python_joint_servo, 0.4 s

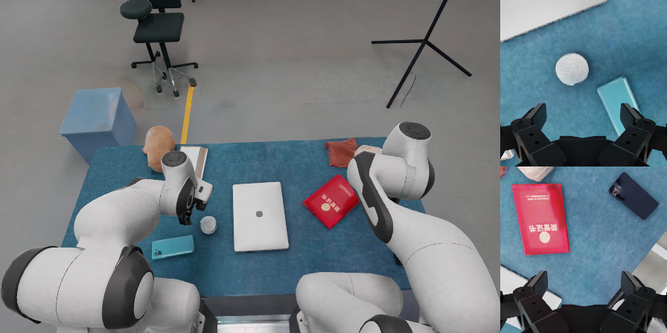R joints -2 -43 -21 -155 -15 114 -1, 301 -393 305, 1 1 -100, -83 -56 -1, 85. L joints -6 -21 -2 -165 0 142 54, 336 202 163, -2 1 -100, -96 29 2, 85. Camera -157 -23 1164, 57 1 -82, -2 -100 -2
right.servo_j([-0.042, -0.743, -0.362, -2.698, -0.259, 1.984, -0.022])
right.gripper.move(0.085)
left.servo_j([-0.103, -0.371, -0.043, -2.877, -0.008, 2.484, 0.941])
left.gripper.move(0.085)

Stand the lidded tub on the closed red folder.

right.servo_j([-0.030, -0.697, -0.616, -2.637, -0.417, 2.000, -0.551])
left.servo_j([-0.152, 0.054, -0.069, -2.854, 0.013, 2.905, 1.028])
